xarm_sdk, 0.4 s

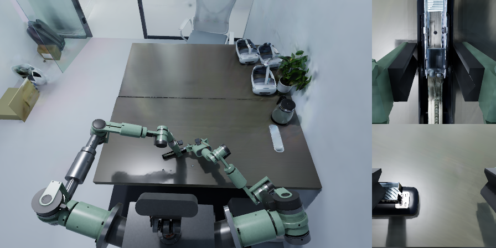R 546 -90 40, 67 26 -70, 42 -90 7, 75. L 489 13 19, 11 -23 -97, -90 -43 0, 32. Camera -124 -50 1249, 56 2 -83, 4 -100 1
right.set_servo_cartesian([545.8, -89.8, 40.4, 174.6, -45.6, 28.9])
right.set_gripper_position(850)
left.set_servo_cartesian([488.6, 12.8, 19.0, -180.0, -14.9, -64.7])
left.set_gripper_position(366)

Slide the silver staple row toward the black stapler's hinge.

right.set_servo_cartesian([546.5, -85.3, 37.2, 174.5, -45.5, 28.8])
left.set_servo_cartesian([490.1, 13.9, 19.0, -179.9, -14.9, -64.3])
left.set_gripper_position(288)
